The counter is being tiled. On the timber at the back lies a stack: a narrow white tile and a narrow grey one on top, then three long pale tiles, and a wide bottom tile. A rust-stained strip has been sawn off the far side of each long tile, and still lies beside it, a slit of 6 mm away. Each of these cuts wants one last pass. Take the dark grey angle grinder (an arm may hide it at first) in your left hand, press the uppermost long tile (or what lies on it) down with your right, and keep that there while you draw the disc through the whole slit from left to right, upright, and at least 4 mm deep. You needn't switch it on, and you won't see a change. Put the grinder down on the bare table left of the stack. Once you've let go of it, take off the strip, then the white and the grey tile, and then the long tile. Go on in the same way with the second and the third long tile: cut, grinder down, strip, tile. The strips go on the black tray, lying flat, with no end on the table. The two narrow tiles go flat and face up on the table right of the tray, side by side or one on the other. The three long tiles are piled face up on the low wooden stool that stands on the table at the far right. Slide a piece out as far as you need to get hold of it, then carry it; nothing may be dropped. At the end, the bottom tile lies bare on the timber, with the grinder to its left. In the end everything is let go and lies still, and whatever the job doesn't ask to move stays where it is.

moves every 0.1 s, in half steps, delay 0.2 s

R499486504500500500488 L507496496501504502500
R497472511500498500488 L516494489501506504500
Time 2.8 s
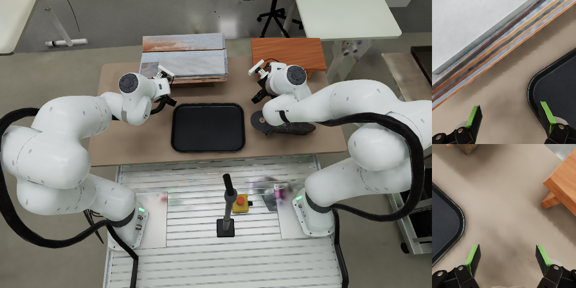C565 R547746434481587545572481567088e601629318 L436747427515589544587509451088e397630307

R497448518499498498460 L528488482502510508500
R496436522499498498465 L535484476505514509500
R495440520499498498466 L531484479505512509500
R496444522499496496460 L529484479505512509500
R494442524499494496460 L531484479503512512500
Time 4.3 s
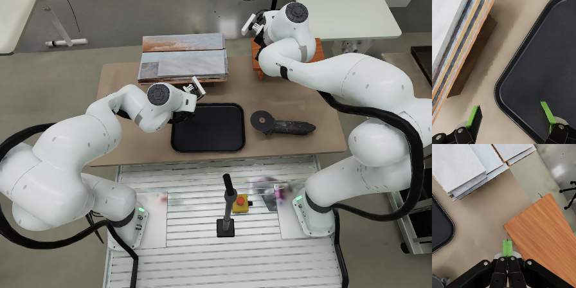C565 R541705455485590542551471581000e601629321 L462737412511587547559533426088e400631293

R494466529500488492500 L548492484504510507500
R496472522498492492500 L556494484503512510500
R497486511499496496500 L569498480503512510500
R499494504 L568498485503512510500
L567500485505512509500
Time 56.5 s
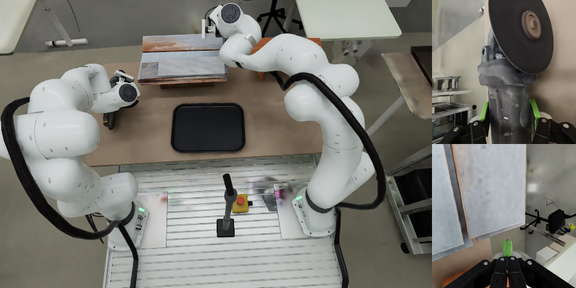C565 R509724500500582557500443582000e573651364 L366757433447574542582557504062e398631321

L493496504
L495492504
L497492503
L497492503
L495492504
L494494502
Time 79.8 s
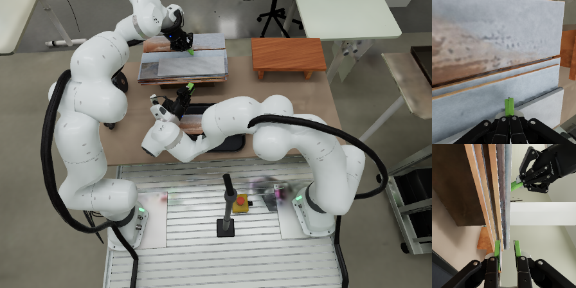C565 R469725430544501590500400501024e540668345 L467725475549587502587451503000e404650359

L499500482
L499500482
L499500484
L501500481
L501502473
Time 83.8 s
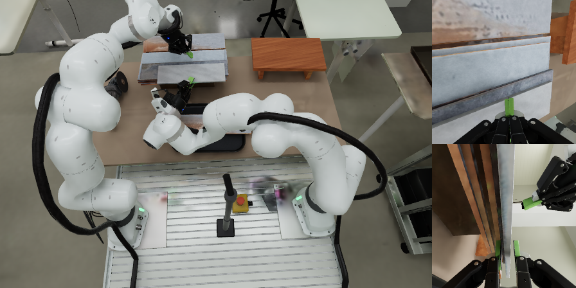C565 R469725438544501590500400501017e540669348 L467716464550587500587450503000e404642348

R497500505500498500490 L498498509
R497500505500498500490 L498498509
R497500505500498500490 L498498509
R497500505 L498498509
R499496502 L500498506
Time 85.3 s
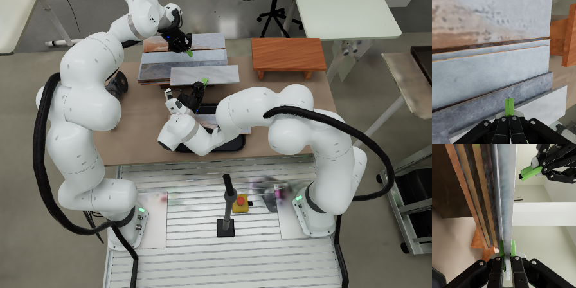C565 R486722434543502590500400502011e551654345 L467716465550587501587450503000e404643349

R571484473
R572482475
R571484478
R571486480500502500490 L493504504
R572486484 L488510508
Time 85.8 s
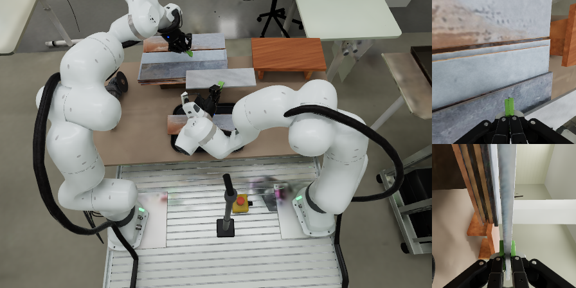C565 R503721428543502590500400502011e562644339 L467716465550587501587450503000e404643349

R573486486498502501490 L482514511
R573488488 L475522515501498498500
R573490488498502499490 L465526522
R572488490498500499490 L461532524499496498500
R572490490498500499490 L479518514
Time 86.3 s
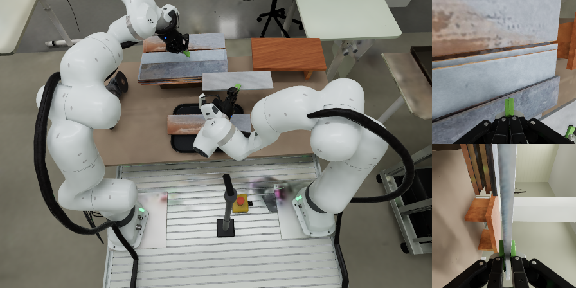C565 R520721425543505590501400505011e573637334 L464719467549587502587451504000e403644350

R572486490498500499490 L495504505
R572488490 L502496499
R570488491498502501490
R572488490498502501490
R570488491
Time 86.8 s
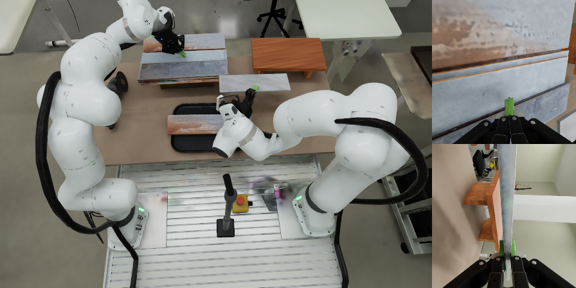C565 R538722423544509590500401510011e586632325 L458723471550587503587450506000e402645353

R572488490499500498490
R573488492499500496490
R571488494498500499490
R569498501494502500490
R565510509487502499490
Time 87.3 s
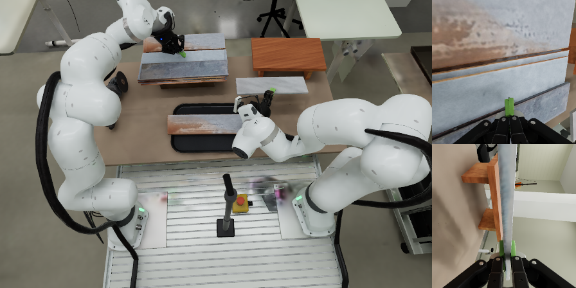C565 R557723421544513589501401515011e599629316 L458723471550587503586450506000e402645353

R555512511487502498490
R547518518485502498490
R542530523481502499490
R544538531479502498490
R542538532479502498490
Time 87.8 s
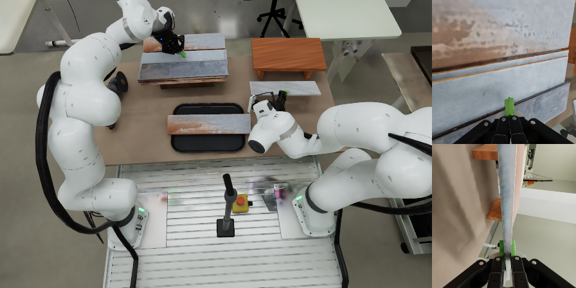C565 R574730422546527585501405530011e609630309 L458723471550587502586450506000e402645353

R537540529481502497490
R533538528483502499490
R522534525491502498490
R505528519
R498524515501500498490
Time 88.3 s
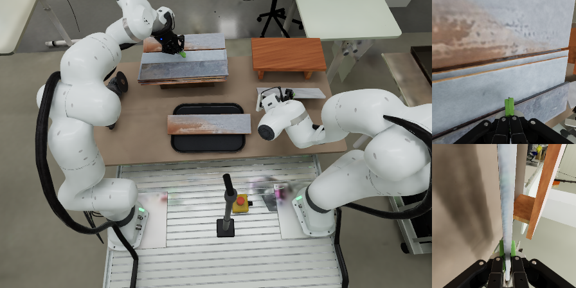C565 R584744428547544577502413549011e606629315 L458723471550587502586450506000e402645353

R501520512
R503510512
R503504512
R501504510502502499490
R501502510
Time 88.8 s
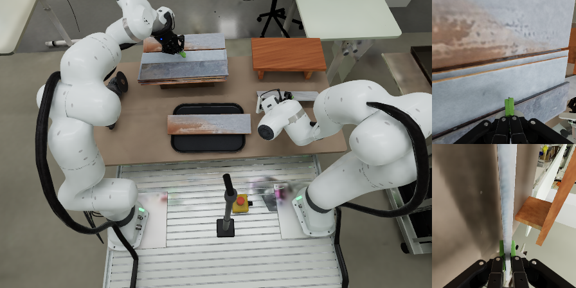C565 R585752430547545576501414551011e601629323 L458723471550587502586450506000e402645353

R501498510
R502498508
R500500508
R502500508
R502500506
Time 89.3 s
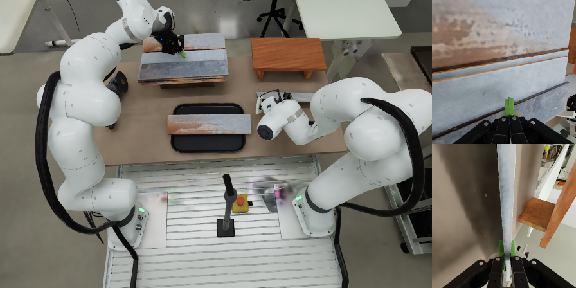C565 R585754431548546575502414551011e599630326 L458723471550587502586450506000e402645353

R500498508
R500496508
R500496508
R500496506
R502496506
R502494506
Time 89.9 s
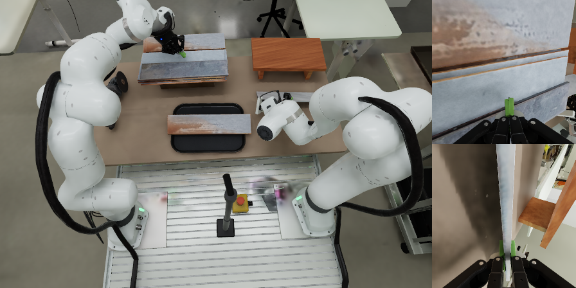C565 R585755431548545575502414551011e598630327 L458723471550587502586450506000e402645353

R501494504
R501496502
hold
hold
hold
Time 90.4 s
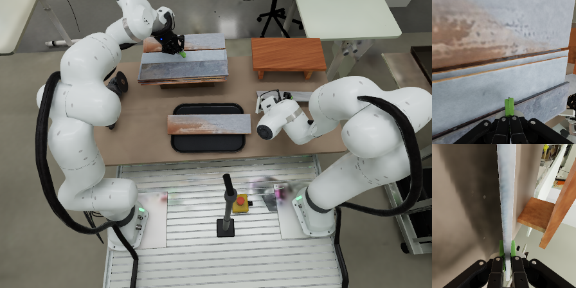C565 R585755432548544576502413550011e598630327 L458723471550587502586450506000e402645353

hold
R499498498498500501490 L498508501
L498514501
R500498500494500500514 L498522501
R503498503489500499513 L500526500
R502508501480500502527 L500518494
R503524495470500502520 L501508489
R502530487467500501520 L502498485
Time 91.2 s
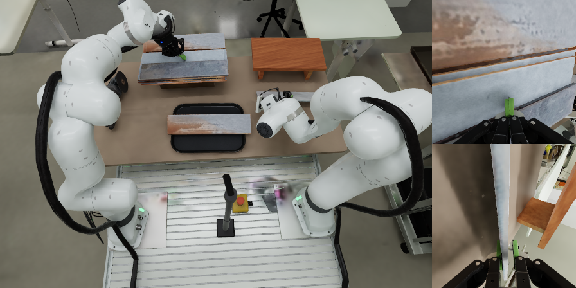C565 R585754432548548574501416554022e599630326 L458728470550587502586450506000e402645353

R501524481471500502511 L500498485
R498514471482500501507 L500502485
R499504467488500501500 L501504483
R499484459492500502500 L502504477
R498468457494502502500 L503502474
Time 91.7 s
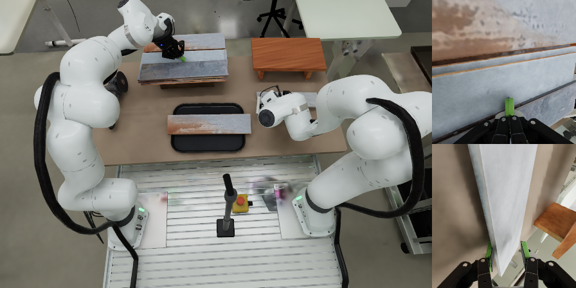C565 R585758429548562562501429570046e601630325 L458728468550586503586450506000e402644351

R493450462498500501500 L503502474
R491446469502500499500 L502500477
R490452480 L501502483
R480458495511498503493 L501502481
R465456514521498502493 L503502481
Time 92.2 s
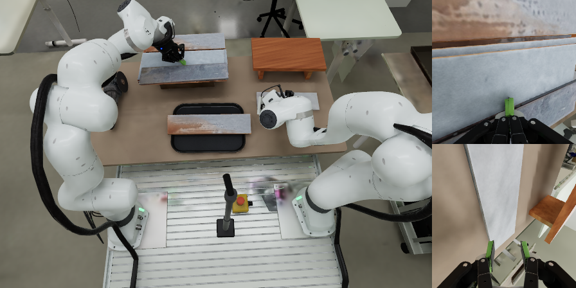C565 R584746420548562562501429570046e611630310 L458728463550587503586450506000e402641346

R466462518521498500495 L503502481
R465464522521498500495 L502500487
R462462527525498501495 L501502489
R461464525523498502495 L502502491
R456472521521498502494 L502502491
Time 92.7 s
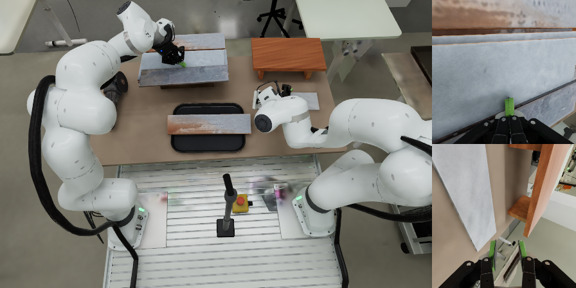C565 R577733424547549573500417556037e612631305 L458728460550587503586450506000e402640344

R448470523523496502500 L500502494
R460486513515498500500 L501502496
R454500507511500501500 L501502496
R445502503511500501500 L501502496
R423506499513498501500 L501500496
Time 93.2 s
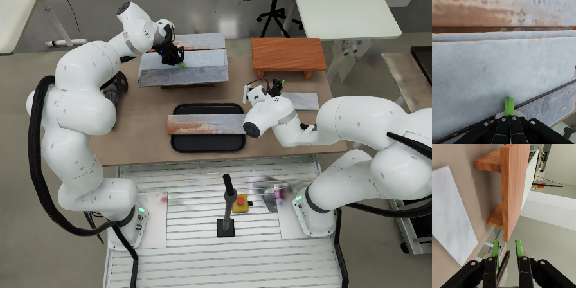C565 R566723429545534582500408538029e606630310 L458728459550587503586450506000e402640344

R425514498511500501500
R429514497509500502500
R428512495508498500500
R428512495508500500500
R429512497511500501500
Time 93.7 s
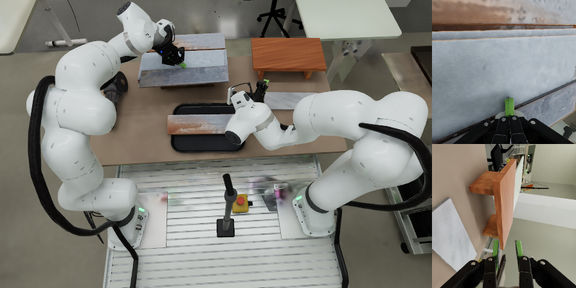C565 R550723429544525586500404527029e596630318 L458728459550587503586450506000e402640343

R427514498511500501500
R429514497511498501500
R429512499511498501500
R429514499510500499500
R427514500510500499500
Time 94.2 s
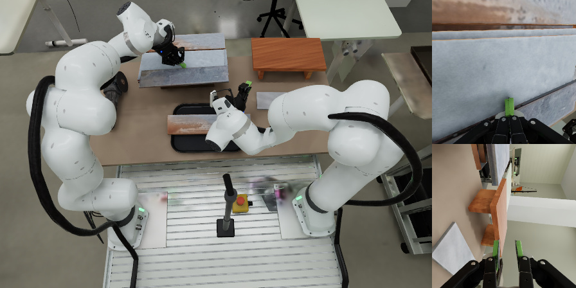C565 R530723428543514589500401515029e581633330 L458728459550587502586450506000e402640343

R427514498508500500500
R429514499508500500500
R429514499509500502500
R428516502508498500500
R428516502
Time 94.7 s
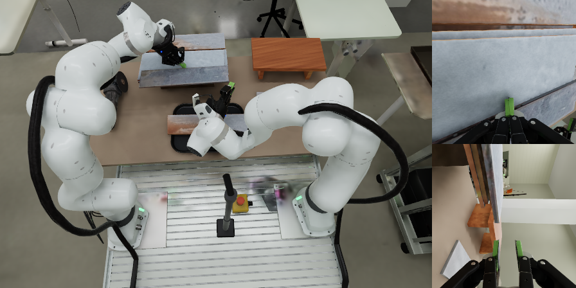C565 R511723427543504590500400504029e568641338 L458728459550587502586450506000e402640343

R428516504502500499500
R426516504
R426518504
R427518506
R429516508
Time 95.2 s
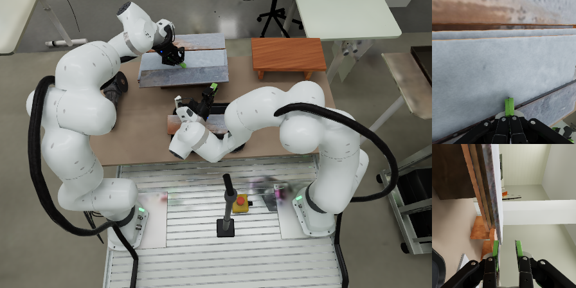C565 R495723427542500591501400499029e556649343 L458728459550587502586450506000e402640343

R429518508
R427518506
R431518507
R456516506
R466516505
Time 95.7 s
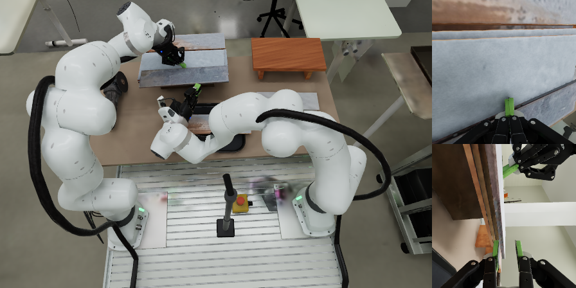C565 R475725428542500591501400499029e545661345 L458728459550587502586450506000e402640343

R466514505
R462516505
R470518504
R479514506
R481512505
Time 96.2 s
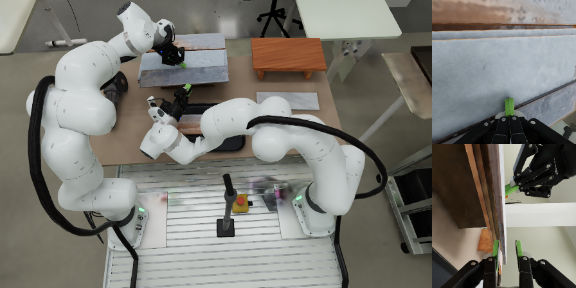C565 R465725428542500591501400499029e539669345 L458728459550587502586450506000e402640343

R483514505
R482516503
R482516503
R483514505
R489514505
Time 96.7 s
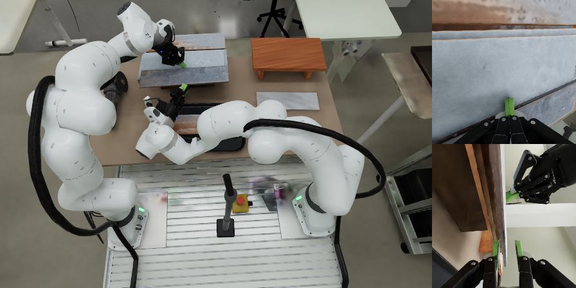C565 R462725428542500591501400500029e537673345 L458728459550587502586450506000e402640343

R495514504
R499514502
R499514502
R499510504
R499506502
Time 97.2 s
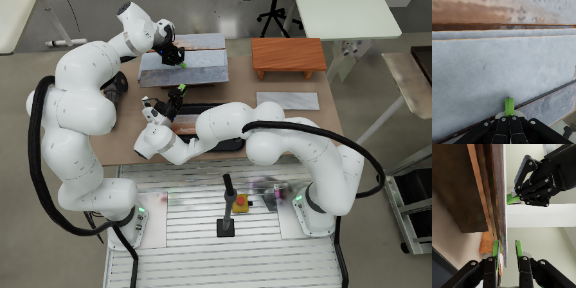C565 R460726428542500591500400500029e535675344 L458728459550587502586450506000e402640343

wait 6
R502500506 L500498500
R503502512500496500500 L501496502
R501502527 L500476508
R502498537 L500456515
R499496540 L499450517
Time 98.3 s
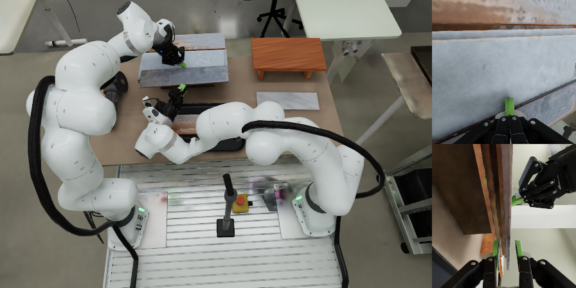C565 R460728430541501591500400500029e535675345 L459727459550587502586450506000e402640343

R494500537 L498460513
R494500524502500499472 L498482509
R497500518502500499472 L500494506
R498498507499500498474 L501502504
R499498502499498498483 L501500504
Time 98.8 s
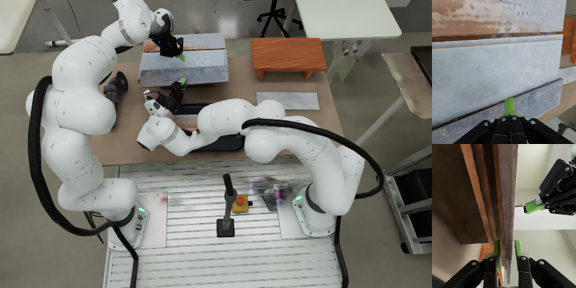C565 R460728439541500591501400500022e536677348 L458718461550587502586450506000e402640344

R498500501500498500490 L501498504
R498500501500498500490 L501500504
R500500500500500500490
R500498500
R503488497
R507478494
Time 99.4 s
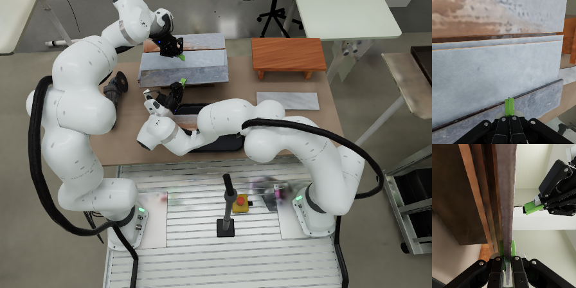C565 R460727439541500591500400500011e535677348 L458718461550587502586450506000e402640344

R535474484
R562470478
R565476480
R561480481
R560484479
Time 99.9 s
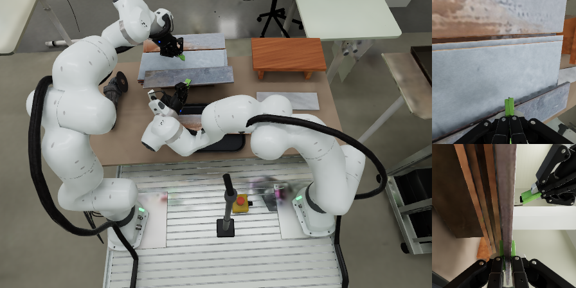C565 R467725436541501591500400501011e540668347 L458718462550587502586450506000e402640344

R572484475
R573480477
R571482478
R571484478
R571484480
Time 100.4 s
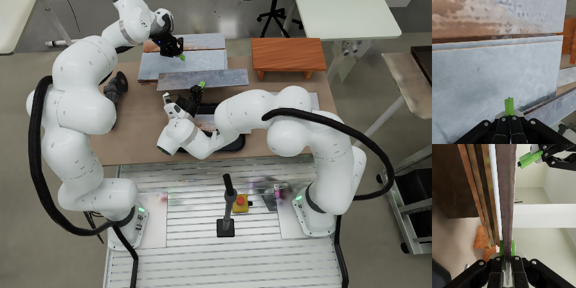C565 R483724431541501591500400501011e550655344 L458718462550587503586450506000e402640344

R570482482 L501500502
R570484484500500500490
R571486486 L497504519
R572486490498500499490 L495508535500502500500
R574488491 L494512543
